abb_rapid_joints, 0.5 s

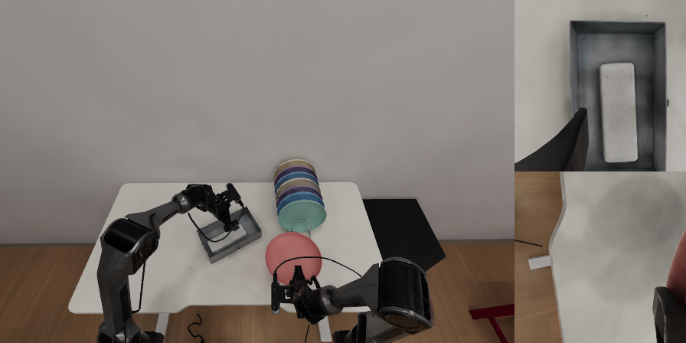R joints 69 89 -19 -69 30 42, 160 -155 140, 46 0 -89, 89 0 46, 4. L joints -25 115 -81 -17 42 45, 395 72 185, 17 -32 -93, -86 -51 1, 100. Camera -96 -31 1005, 66 0 -75, -1 -100 0
T_ROB_R: MoveAbsJ [69.3,89.0,-18.6,-69.1,29.9,41.7], vmax, fine, tool0;
T_ROB_R: g_MoveTo 4.2;
T_ROB_L: MoveAbsJ [-25.1,115.3,-81.0,-17.3,42.1,45.0], vmax, fine, tool0;
T_ROB_L: g_MoveTo 99.8;

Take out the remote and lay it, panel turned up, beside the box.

T_ROB_R: g_MoveTo 0.0;
T_ROB_L: MoveAbsJ [-28.6,130.2,-96.3,-4.1,52.3,30.9], vmax, fine, tool0;
T_ROB_L: g_MoveTo 95.2;
